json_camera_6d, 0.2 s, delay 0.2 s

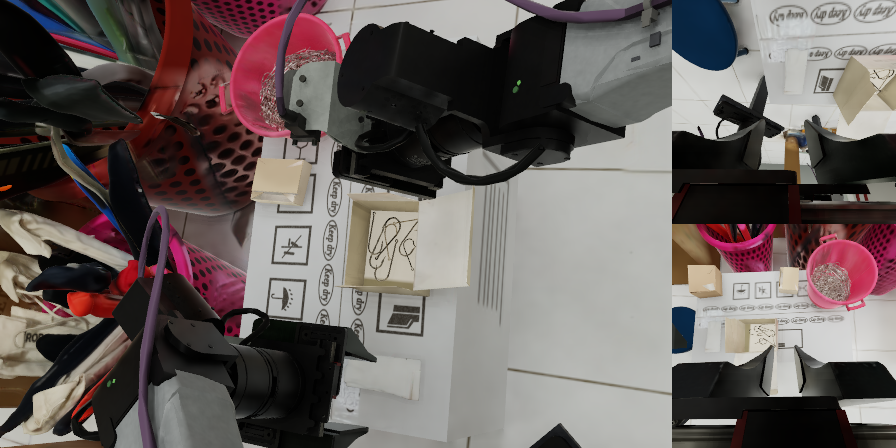R 49 -60 638, -48 10 87, 11 -98 17, 32. L 19 164 634, 43 25 87, 15 -97 21, 62. Camera 697, -46 -21 -86
{"right": {"position": [0.049, -0.060, 0.638], "rotation": [-0.869, -0.177, -0.461, 0.108, -0.979, 0.172], "gripper": 0.032}, "left": {"position": [0.019, 0.164, 0.634], "rotation": [-0.889, -0.036, 0.457, 0.145, -0.968, 0.205], "gripper": 0.062}}

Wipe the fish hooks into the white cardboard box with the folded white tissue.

{"right": {"position": [0.041, -0.069, 0.620], "rotation": [-0.853, -0.182, -0.489, 0.109, -0.979, 0.174], "gripper": 0.032}, "left": {"position": [0.011, 0.161, 0.626], "rotation": [-0.904, -0.043, 0.425, 0.134, -0.973, 0.186], "gripper": 0.062}}
